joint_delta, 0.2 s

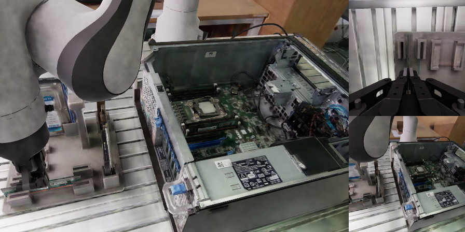R joints 16 37 -21 -109 20 143 -8, 629 -48 58, 1 -1 -100, -81 -59 0, 2. Camera 791 213 485, -69 -15 -71, -33 94 12

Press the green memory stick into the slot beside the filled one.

R532419459494462419527498
